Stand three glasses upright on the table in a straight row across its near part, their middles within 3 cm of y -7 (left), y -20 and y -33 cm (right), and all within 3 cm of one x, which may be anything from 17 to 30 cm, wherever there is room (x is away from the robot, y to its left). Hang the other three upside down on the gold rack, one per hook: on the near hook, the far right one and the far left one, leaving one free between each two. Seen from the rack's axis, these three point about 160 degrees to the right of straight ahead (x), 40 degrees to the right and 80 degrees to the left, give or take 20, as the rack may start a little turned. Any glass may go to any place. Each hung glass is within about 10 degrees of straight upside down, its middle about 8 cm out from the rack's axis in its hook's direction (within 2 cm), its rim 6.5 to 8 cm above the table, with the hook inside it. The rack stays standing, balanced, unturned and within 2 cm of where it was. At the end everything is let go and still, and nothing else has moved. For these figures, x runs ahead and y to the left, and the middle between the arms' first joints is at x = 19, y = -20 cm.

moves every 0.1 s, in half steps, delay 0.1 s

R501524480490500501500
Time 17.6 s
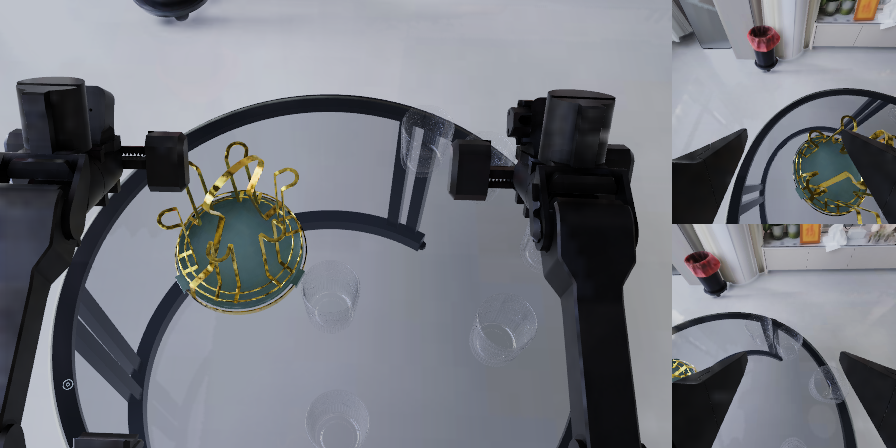C562 R562674365505566575600498495086 L443675367499566575600501501087

R503546460480502501500
R503572432470504502500
R504582417464504503500
R503588406460504503500
R503584402460504503500
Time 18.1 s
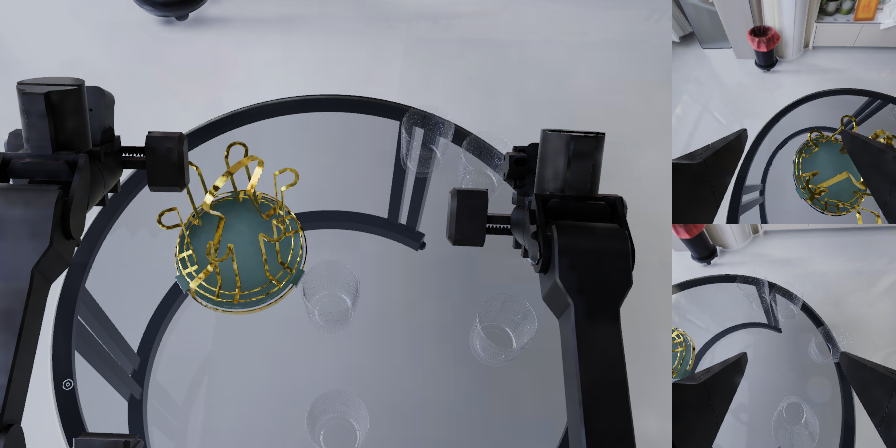C562 R563692349505583556600498493086 L443675367499566575600501501087

R501576402462504503500
R499568406464504503500
R497550426472502502500
R498538442480502501500
R500518470490502503500
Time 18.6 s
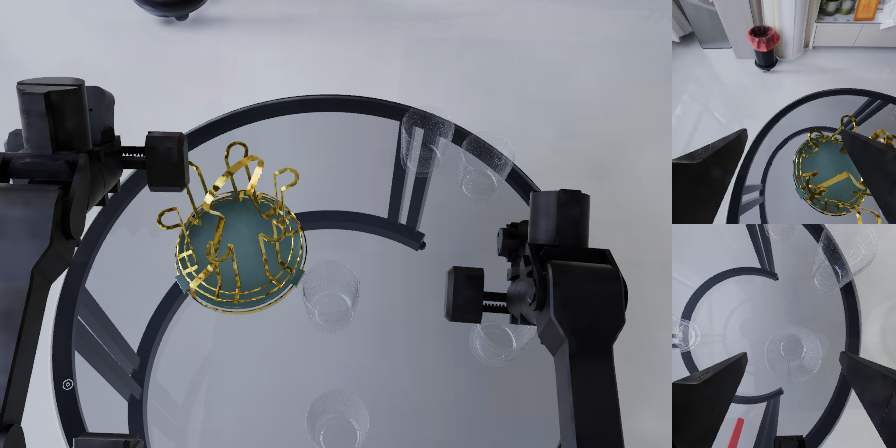C562 R562706329504594533600499491086 L443675367499566575600501501087

R501506490
hold
hold
hold
R500522504
R501544508500498498500
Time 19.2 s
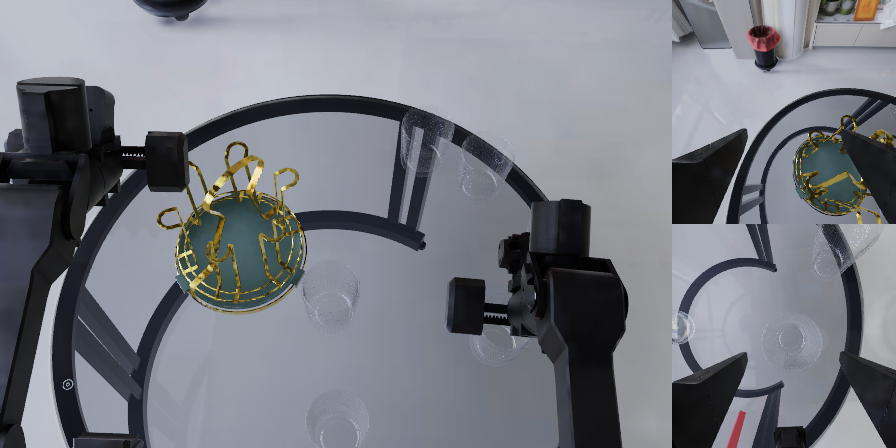C562 R563708327504595530599499490086 L443675367499566575600501501087

R501558510
R501560510
R503554508
R503544508
R500526504500500500468
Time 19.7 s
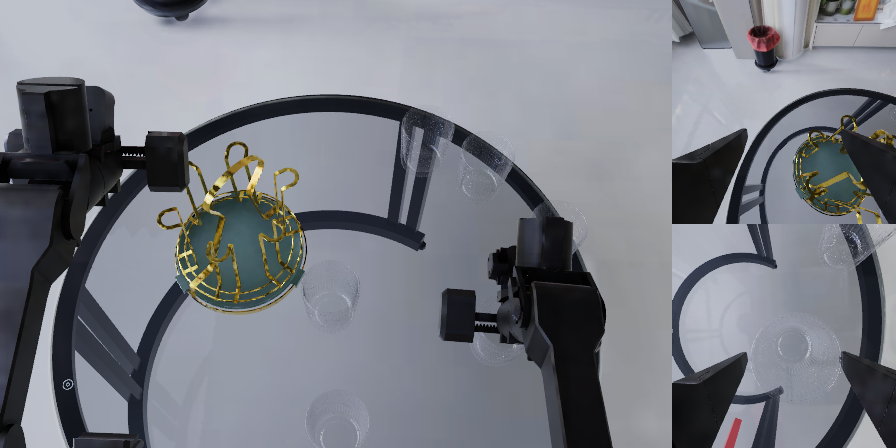C562 R563722329504595530600499491086 L443675367499566575600501501087

R500510502500500500468
R500500500500500500479
R500500500500500500480
R490474497500494500480
R479448491500490500480
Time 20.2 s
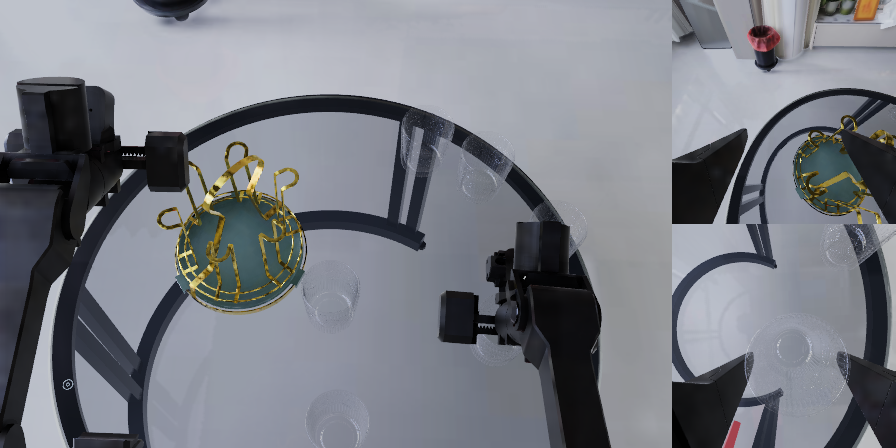C562 R562723329504595530600499492074 L443675367499566575600501501087

R440454470500466500490
R406476451500446500490
R398492425500434500490
R405496413502430500490
R425502401500428500490
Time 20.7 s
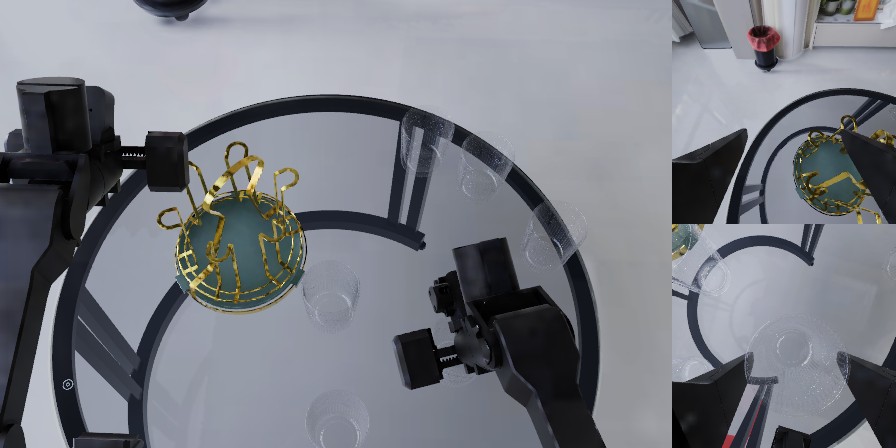C562 R544716318492595529595498531074 L443675367499566575600501501087

R441504400500428500490
R464504416500442500490
R479506433500452500490
R494502466500476502490
R497500490500492502490
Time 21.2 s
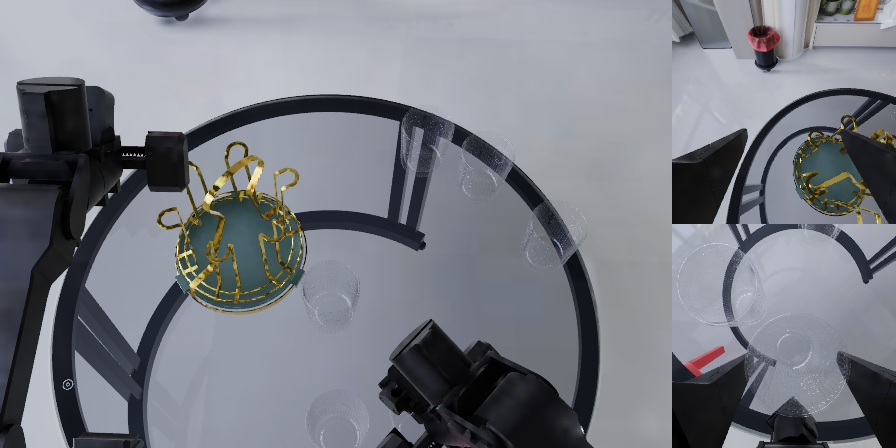C562 R532717298479596521568499573074 L443675367499566575600501501087

hold
hold
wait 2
R500518500
R498538500502498500490
R500540500
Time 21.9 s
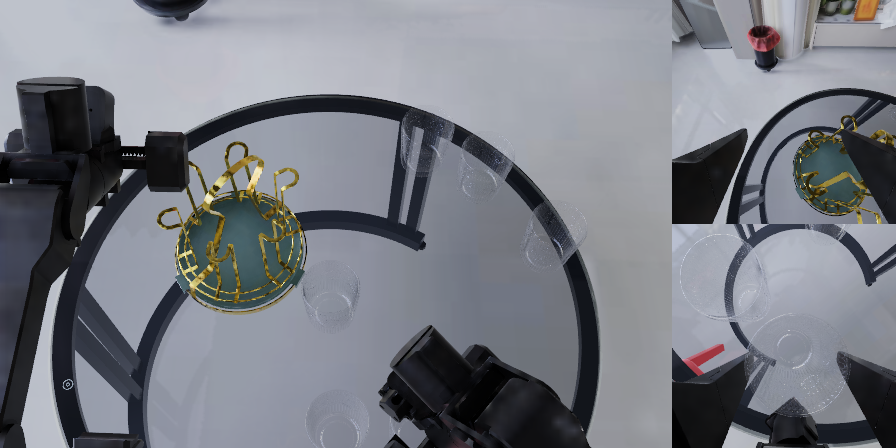C562 R532719297478595521567499574074 L443675367499566575600501501087

R500526500
R502512502500502500514
R502506500500500500513
R502504498500500498512
hold
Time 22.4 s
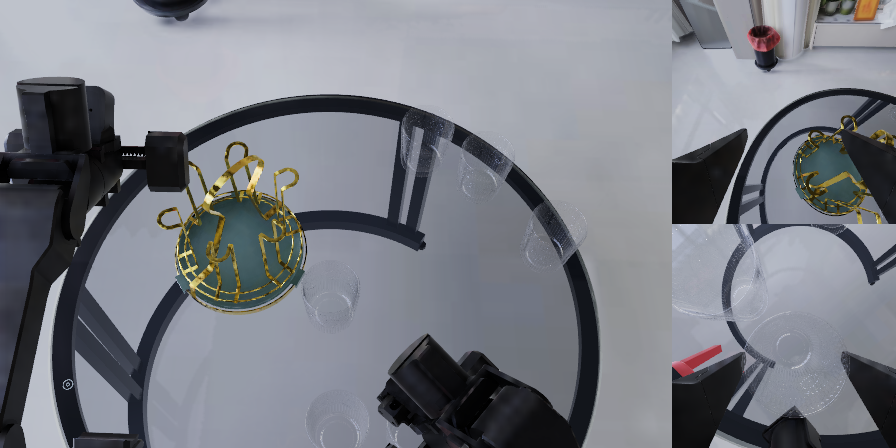C562 R532724297478595521566499575087 L443675367499566575600501501087

R500468500
R500436500
R495434538511518511500
R494450579522538520500
R510468614532554526500
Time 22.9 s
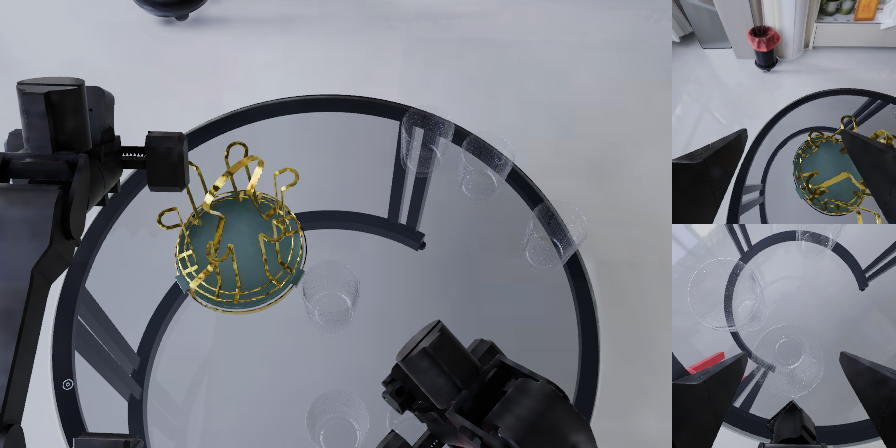C562 R532712305475591532576498565086 L443675367499566575600501501087

R527476628538560525500
R555476626542562521500
R573470615543560517500
R592470602543558513500
R599472593543554507500
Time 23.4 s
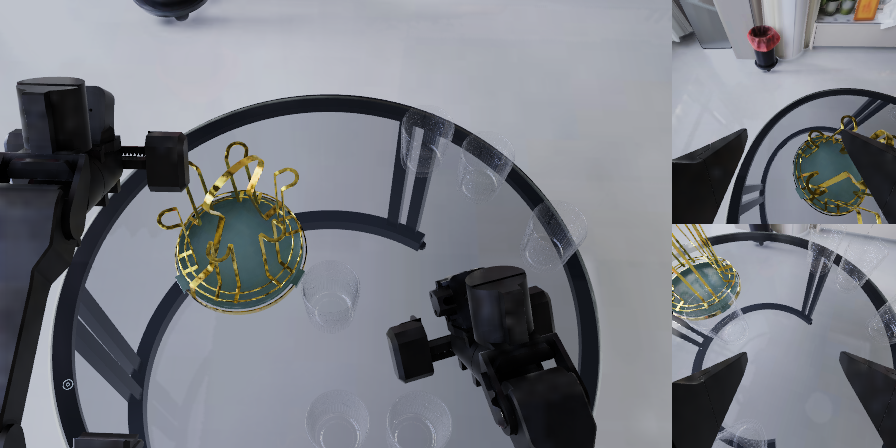C562 R544706332486572568597498523086 L443675367499566575600501501087

R608486584538550503500
R612498580536546499500
R613516568530542498500
R607530558528536496500
R583540538520526497500
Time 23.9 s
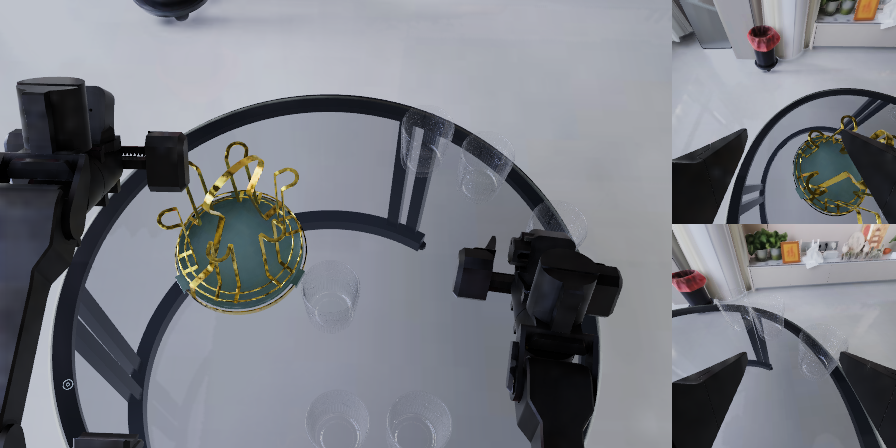C562 R575706353521545587597498478086 L443675367499566575600501501087

R560542522514518497500
R529524508506510498500
R508510501
hold
hold
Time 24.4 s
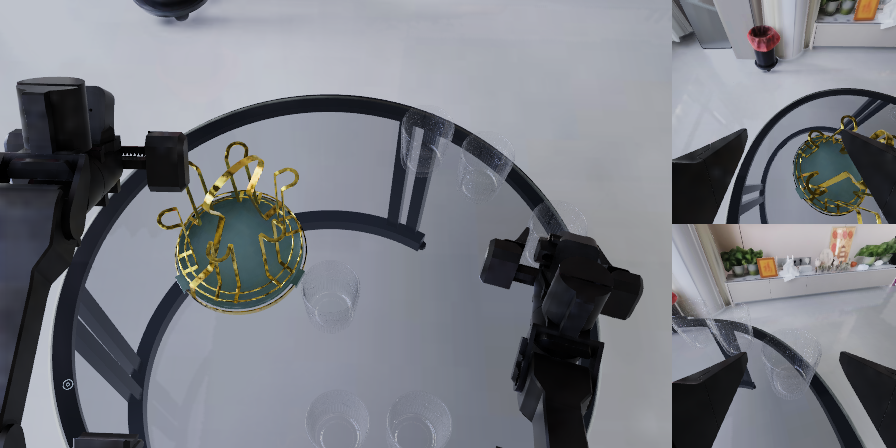C562 R583711355529539588595498470086 L443675367499566575600501501087

hold
R501520514
R508542527500500502500
R511550535
R511552537
R508546533
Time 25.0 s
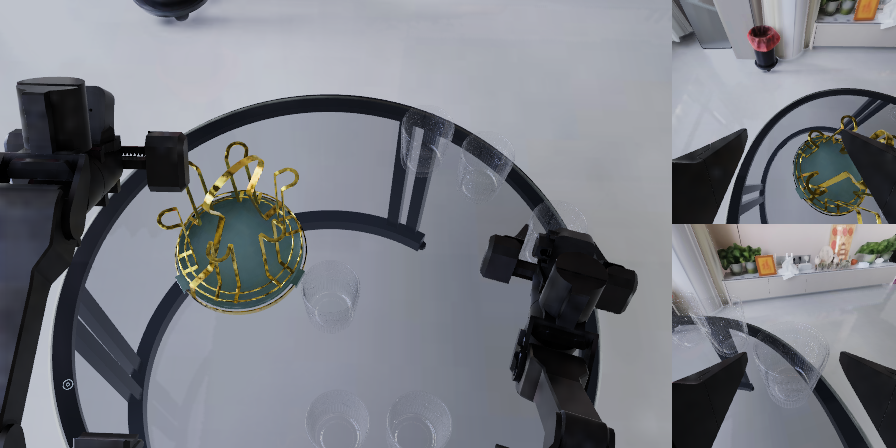C562 R585719361529539587595499469086 L443675367499566575600501501087

R508540529
R503520518500498502468
R501508508500498502468
R500502502500500500480
R498502500500500500482
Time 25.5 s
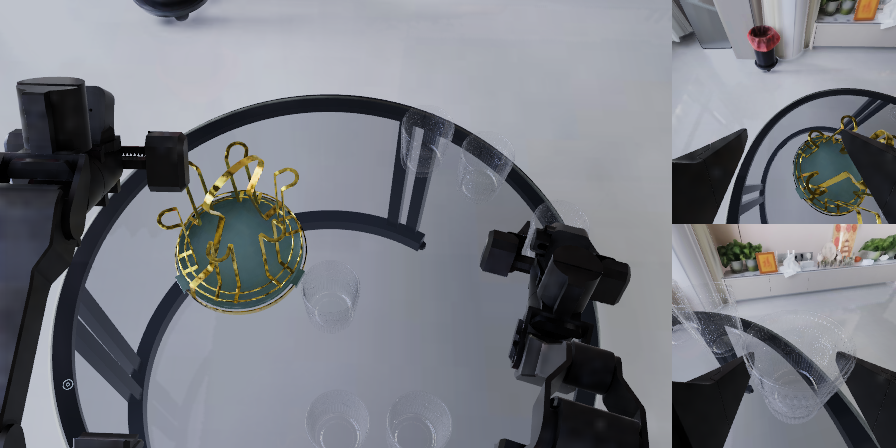C562 R586725366528539588595499470072 L443675367499566575600501501087

R490470501500500504482
R480440501503498510482
R438420509512490529490 L529494484506512498500
R405420511519486545490 L560490470510522497500
R380424503518482557490 L588486447516534495500
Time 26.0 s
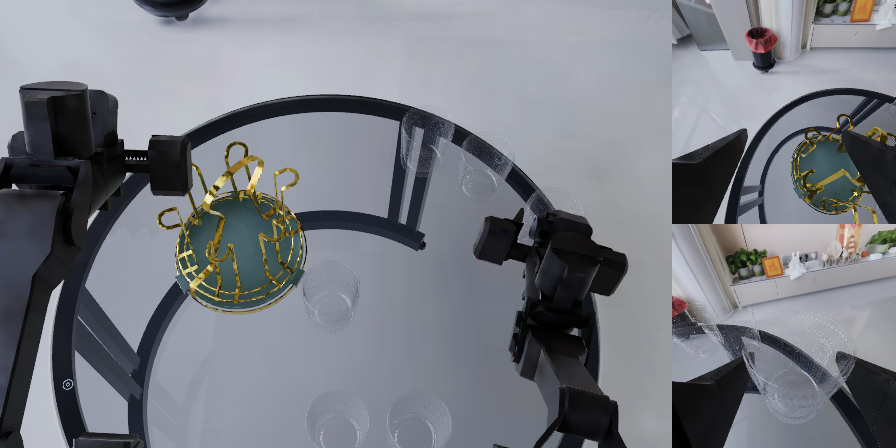C562 R578715366520539590596513474072 L446674365503564577600500496087

R379424493514482559490 L603484432519542491500
R382428477509480562490 L604488416521548488500
R383430464507480562490 L602490408523550488500
R388432450501478562490 L593496399523550488500
R389432440497476564490 L588498393523552486500
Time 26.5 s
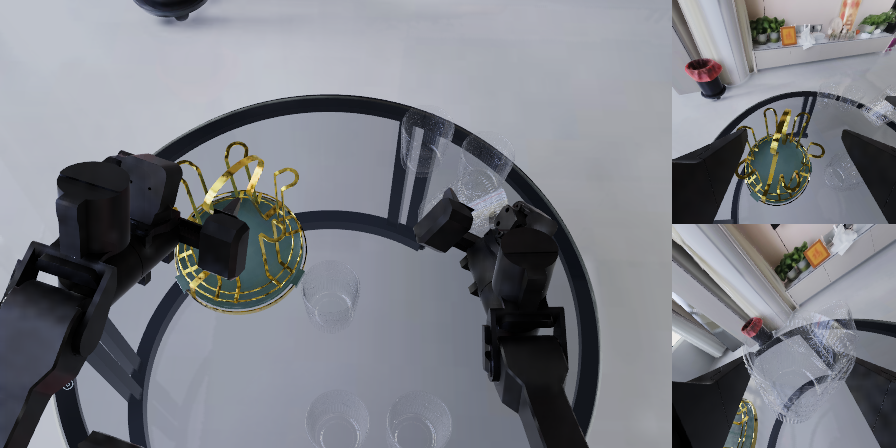C562 R547698362485532593578562491072 L471671347538548579591496459087

R398434425493476565490 L576504386521554484500
R404438415489474563490 L569506381521556482500
R417440402483472563490 L555510382521556480500
R424444393477470564490 L546514382521556480500
R440450388472470560490 L529514406515544485500
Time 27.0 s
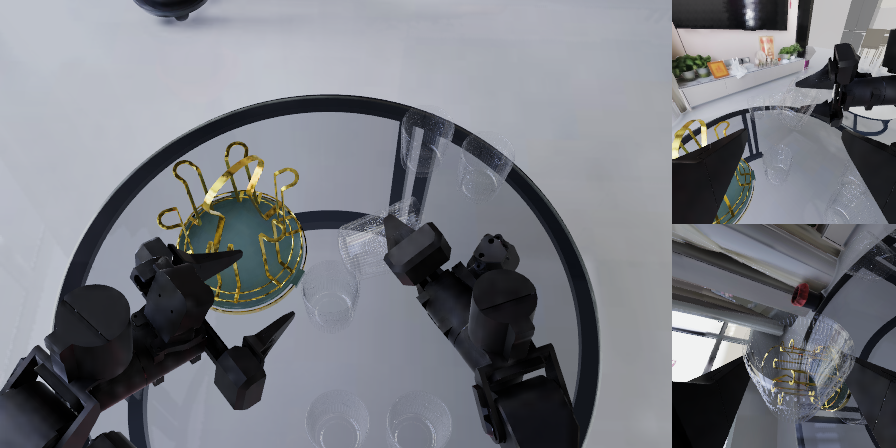C562 R521682338446523581530595493072 L491673315581524554557495418087

R452458387468470554490 L519510424511534487500
R469470406473476542490 L507504463506516494500
R480478425478480532490 L503504488502506498500
R493488462489490517490
R499492488497498508490
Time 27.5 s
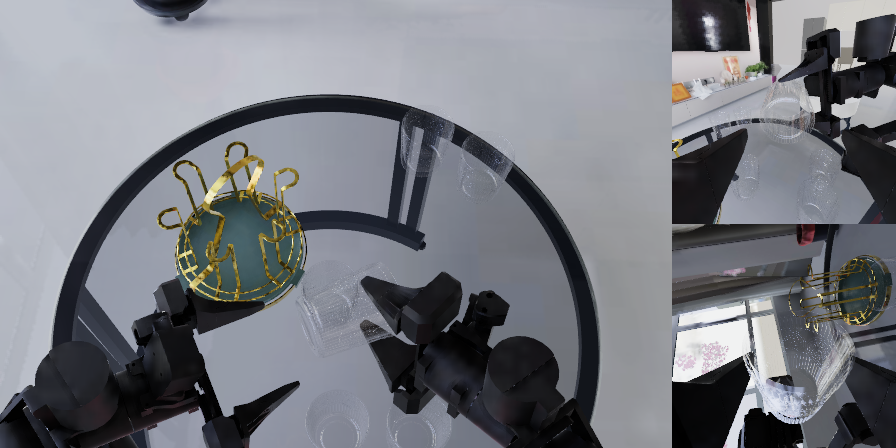C562 R513676318426517565501597476072 L493673306589515543544497410087

R500494500
hold
hold
hold
hold
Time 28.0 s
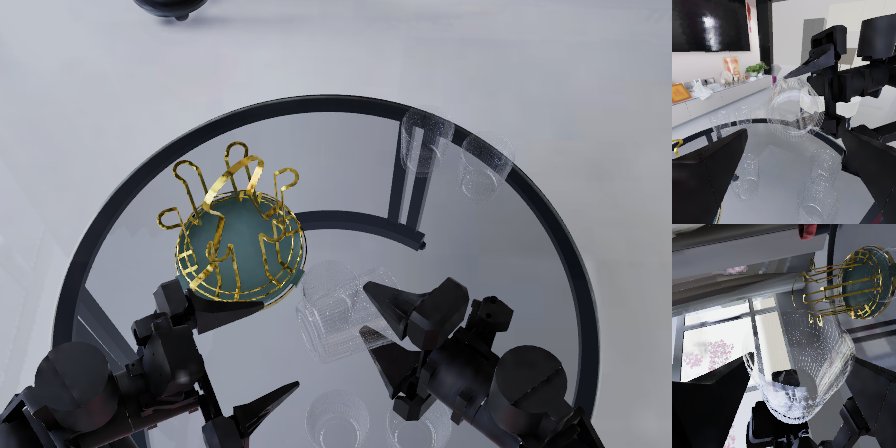C562 R513675316425515565499597476072 L493673306589515543544498410087

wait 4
L521496507
L541496515500502500500
L552498520
L552502520
L545506519
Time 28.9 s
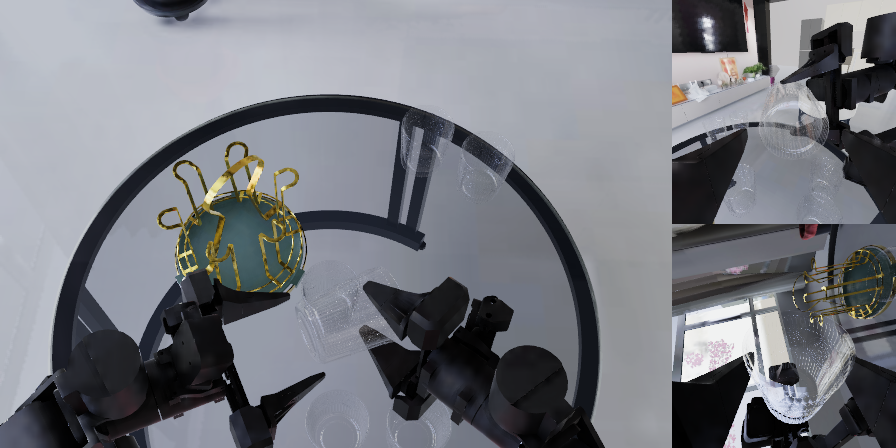C562 R513674316425515565499597477072 L500672308590514542542498409087

L537506517
L521504511500500500467
L508502503500500500467
L500500500500500500481
L502500498500502500488
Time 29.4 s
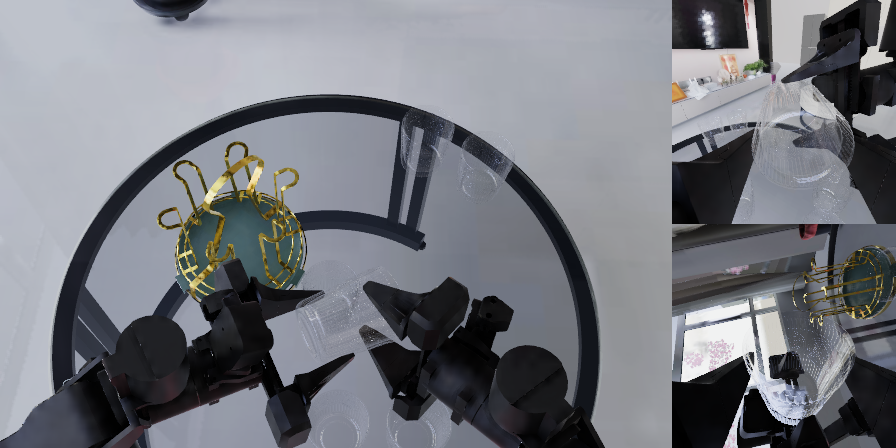C562 R513675316425515565499597477072 L507675312589516543544498410066

R500500500500500500515 L502500500500502500488
R500500500500500498515 L502500500500500500488
R502498500500500500513
hold
R500504500 L480504528500486502490
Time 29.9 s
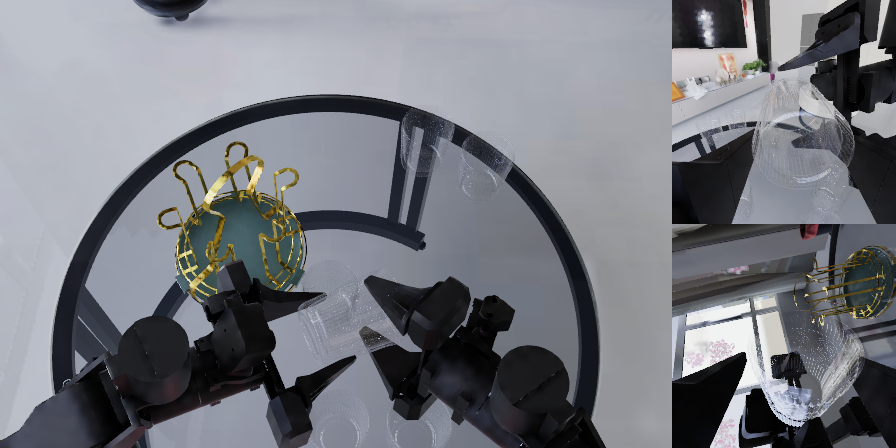C562 R513674316425514565499597477087 L507675311589517542543498410065

L460504555500474506490
R524508522504514494500 L468498579498468530490
R549512545507528489500 L484488589496468550490
R552522576523530464500 L499484590495476565490
R543528599534524441500 L502494588491480573490
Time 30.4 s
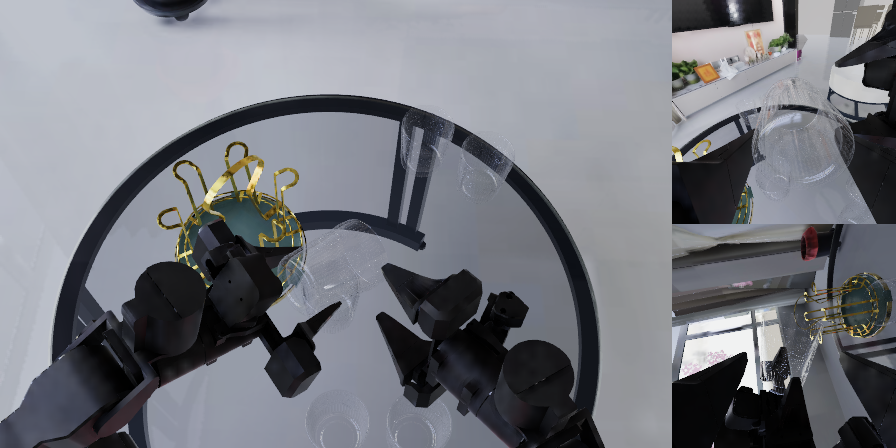C562 R519676323435516574502598481086 L501675327572538558560509420065

R544538611536520423500 L502500584491488575490
R552544610534518417500 L498510584489492575490
R562554604528514416500 L494520581485496575490
R571558599524512416500 L490524577485500575490
R579564590516510419500 L485530567483504573490
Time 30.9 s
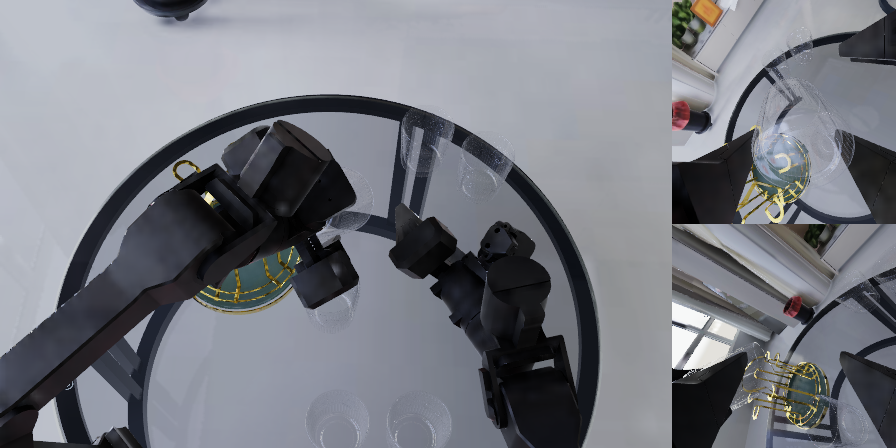C562 R535688353466529590568573502086 L500677350524581554546540421065

R582564584512508419500 L482534561481508570490
R584564584506506423500 L483528545484508553490
R583562586503504430500 L484522533487506541490
R574560585500502442500 L491510517493504521490
R566560581498502450500 L496502506499502508490
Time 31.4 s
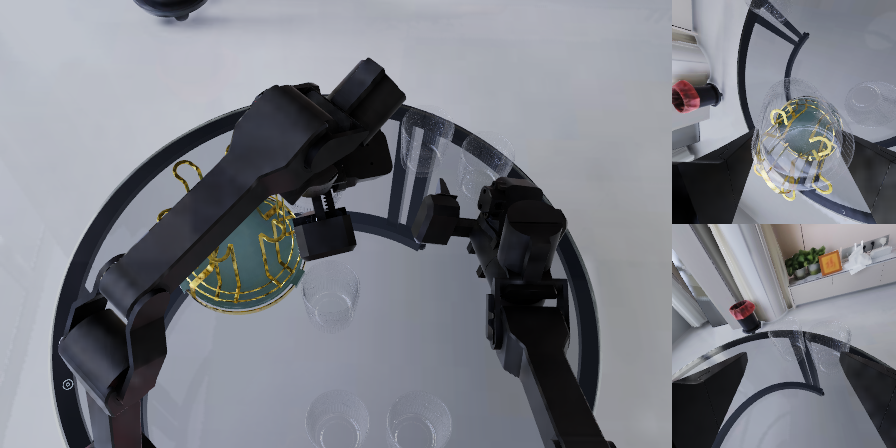C562 R554702372489536593597522502086 L496683360491590543524544413065

R549550565497502464500
R536540552498500474500
R518520527499500488500
R507506508
hold
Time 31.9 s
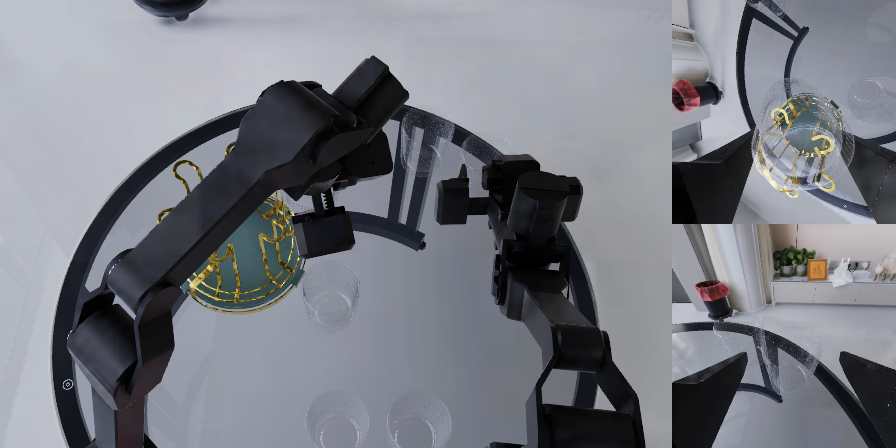C562 R563711385500539592600498501086 L496683360490590543522544413065

hold
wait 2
R501520516 L489510509500496502490
R502538534 L477518520498492504490
R503548542 L478532526494492506490
R501548542 L486536525493494509490
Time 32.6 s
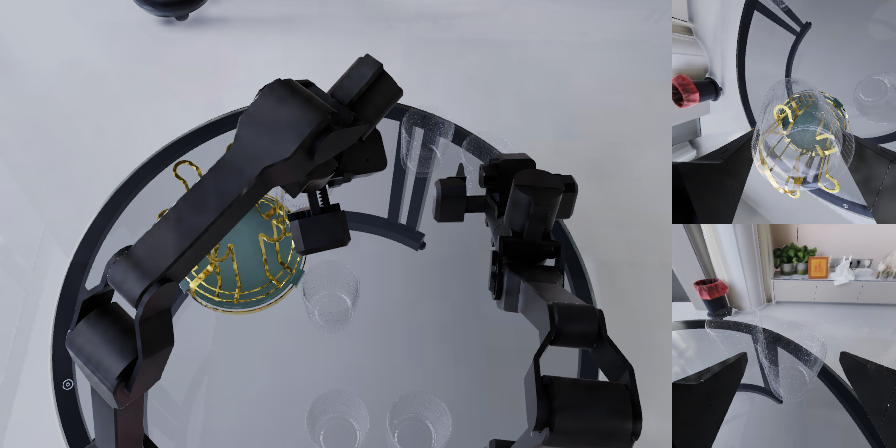C562 R564716389499539592600498501086 L493685363487590542525544413065

R501544536 L492542523491498511490
R500536532 L492540525491498509490
R501520520500500502468 L492540523488498505490
R499508508498500502468 L492542523484498501490
R500500502500500500480 L491542519482500495490
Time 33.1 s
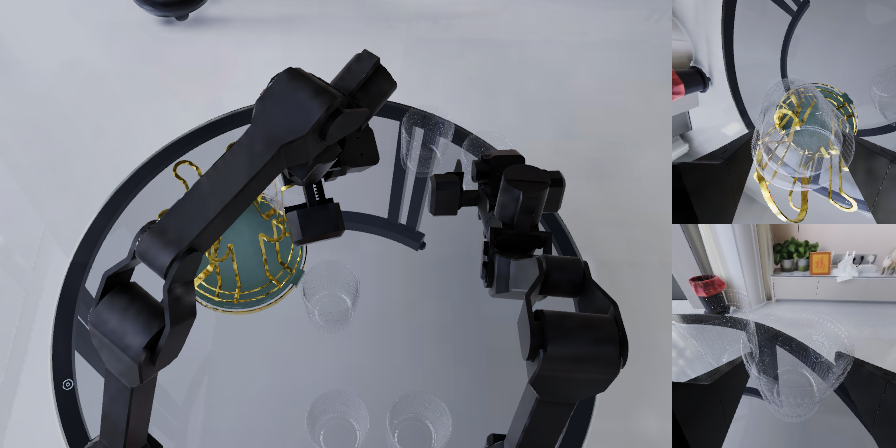C562 R563725396499539592600499502073 L491695368480592533524538411065

R502500502500502500482 L491544517479500491490
R500500500500500500482 L493536511481500489490
R500500500500500500482 L494528506483500487490
R500478498 L494520502485502485490
R498454496 L496520500483502485490
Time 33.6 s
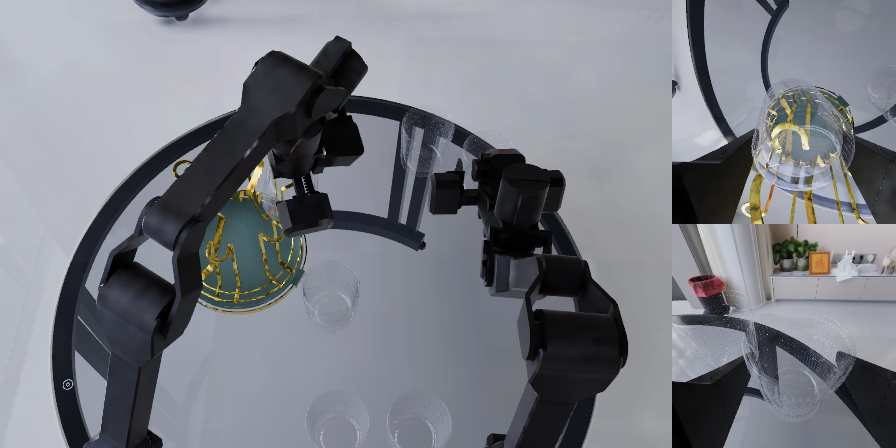C562 R564725396499540592600499501072 L488704371488598518527521406065

R482436479503500510490 L496518498485502487490
R465430460503498518490 L500516498487502489490
R451438439504496526490 L502510498491502493517
R449444432502496528490 L500506500498500498517
R443448430500496534490 L500502500500500500513
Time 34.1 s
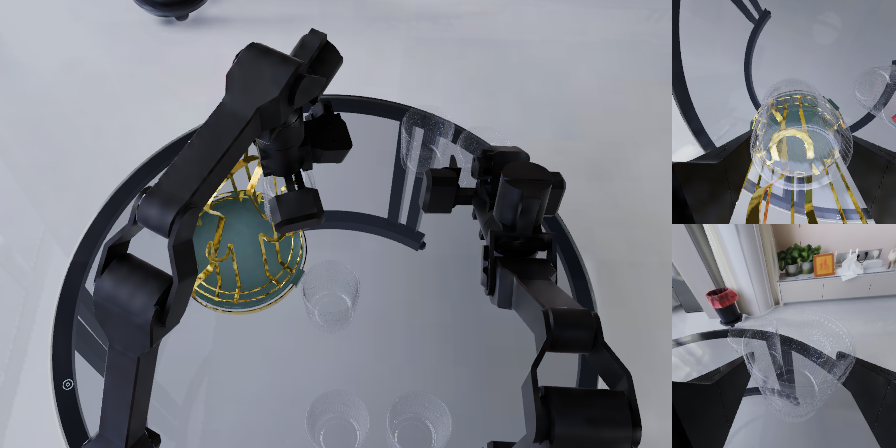C562 R557711387493539592599512502072 L488708371497600508528509404076

R437446434501496538490 L500502500
R433444439499494544490 L502472500510500493500
R432442443499494546490 L500442500521498488500
R431442441496494548490 L509416483531496480500
R431442439494492551490 L517408465532494472500
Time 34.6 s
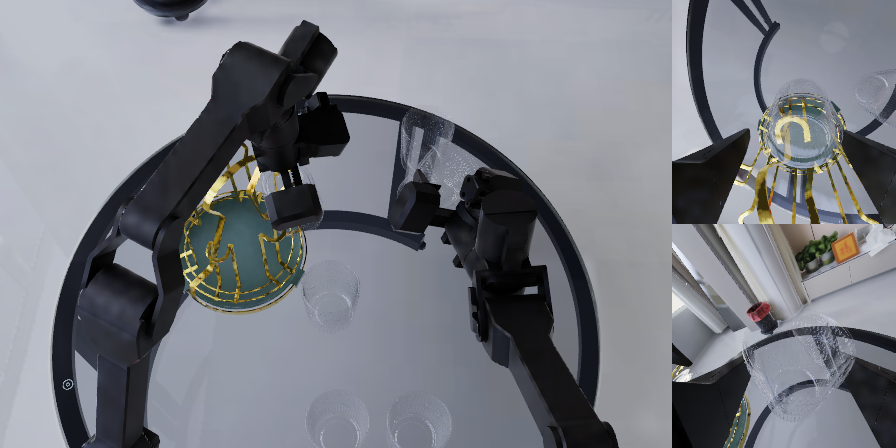C562 R540698371476534591588546506072 L488700371502598518529517406082

R435446435492490551490 L527410434531494462500
R439448430490490551490 L530414412529492456500
R444450424486490551490 L524426396526494450500
R450454419484490551490 L518434388524496446500
R456456415482488551490 L507448381520500440500
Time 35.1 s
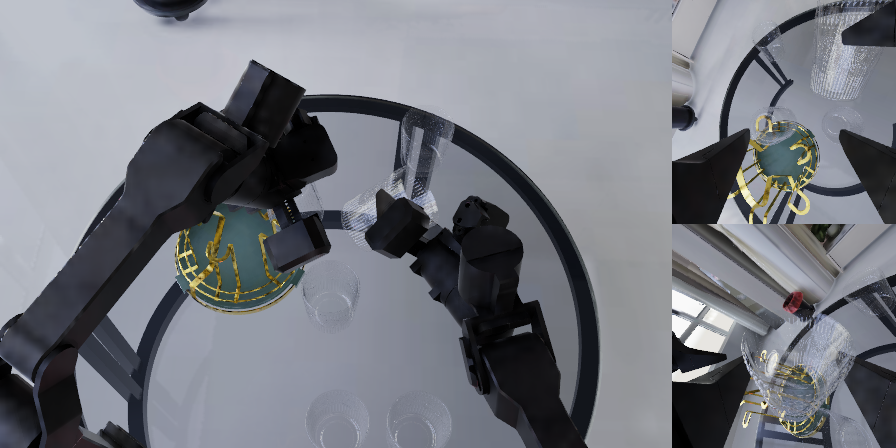C562 R524686353456528585560580505072 L494679352534583544544528414082

R457460411478486552490 L501458376518504439500
R467466406474486552490 L493476374513508433500
R471468402472484552490 L491488372513512431500
R481476409473484546490 L487506383507516433500
R488482417473484540490 L486512395505518435500
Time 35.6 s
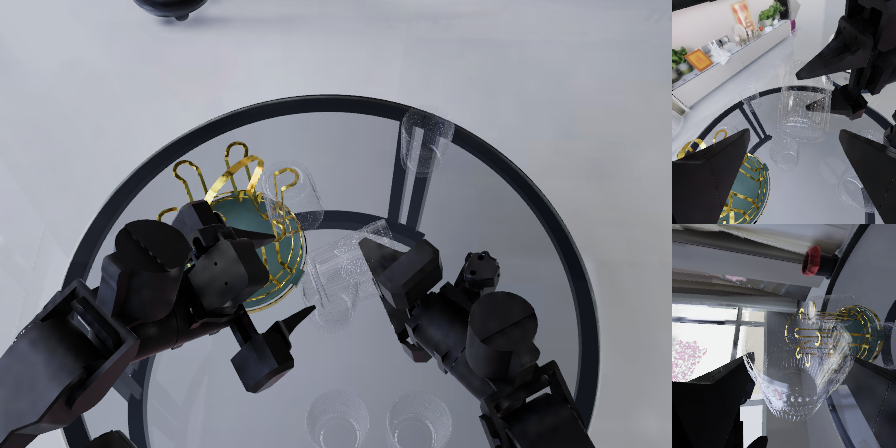C562 R514678330435521573519598489072 L494671321573545551552512415082

R493486436478488532490 L490520423502518450500
R496490450482490525490 L494518444501516462500
R500494474491496513490 L496510472501508482500
R501496492 L499506490
hold
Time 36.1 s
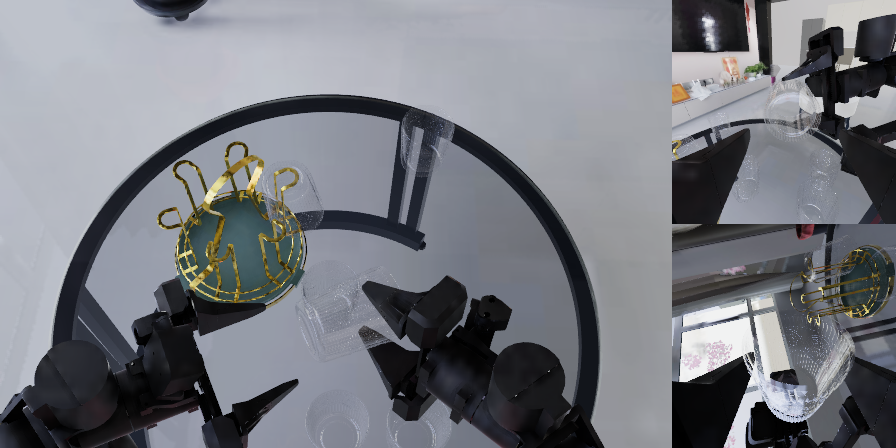C562 R513675317425516564500597475072 L493673305589515543543498410082

R500496500
hold
hold
hold
hold
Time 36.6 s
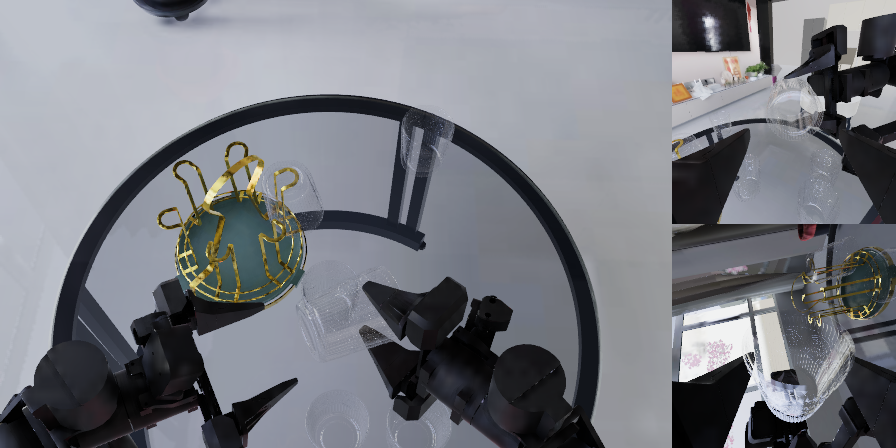C562 R513675317426516565500597476072 L492673306589515543544498410082

hold
L521500509
L541498515500502498500
L552500520
L552502522
L545504519
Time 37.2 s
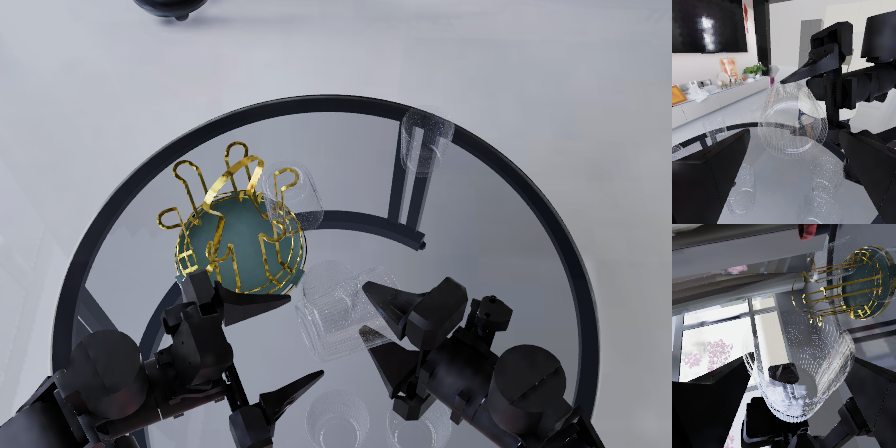C562 R513675316425515565500597477072 L502673309590514542542498409082

L537504517
L521504509500500500471
L508502503500498500471
L502502500500500500486
L502502500500500500489
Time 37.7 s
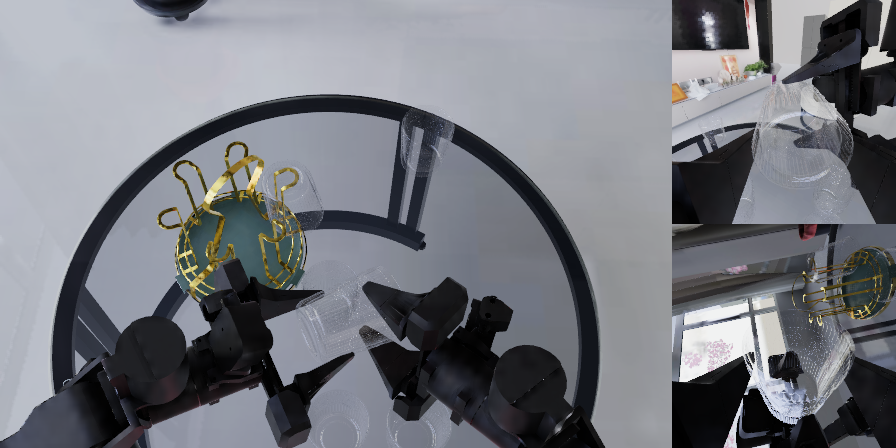C562 R513675316425515565500597477072 L507675312589516543544498410065

R500500500500500500515 L500502500500502500489
R502498500500500502515 L500504498498502500489
R500498500500500502513 L502500500
hold
R526502526504514494500 L474504524504486504490
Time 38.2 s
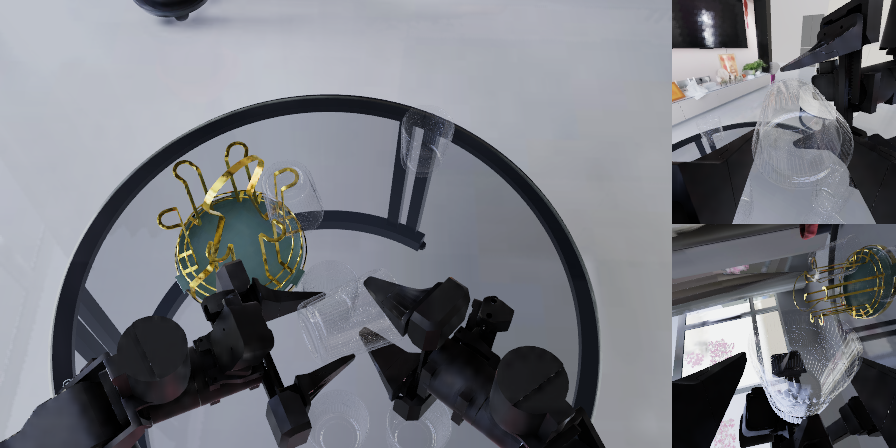C562 R513674316425514565499597477086 L507675312589516542543497410065

R550506552507530487500 L449508548507474508490
R541502593523528462500 L425512538524476532490
R519498623537520437500 L409512515540484557490
R512506639539514425500 L422504506549496573490
R512518639534512423500 L443506510548504579490
